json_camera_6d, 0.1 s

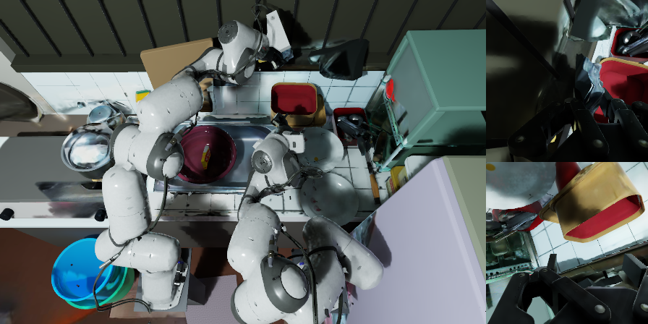R 200 -148 1157, 42 -44 79, -72 -69 -1, 87. L 147 -403 1150, 56 -7 83, 32 94 -14, 30. Camera 1369, -1 -48 -88
{"right": {"position": [0.200, -0.148, 1.157], "rotation": [-0.551, 0.568, 0.611, -0.720, -0.694, -0.005], "gripper": 0.087}, "left": {"position": [0.147, -0.403, 1.150], "rotation": [0.765, -0.342, -0.546, 0.321, 0.937, -0.137], "gripper": 0.030}}

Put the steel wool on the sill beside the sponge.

{"right": {"position": [0.200, -0.148, 1.157], "rotation": [-0.551, 0.568, 0.611, -0.721, -0.693, -0.005], "gripper": 0.087}, "left": {"position": [0.153, -0.423, 1.168], "rotation": [0.762, -0.345, -0.547, 0.322, 0.936, -0.141], "gripper": 0.000}}
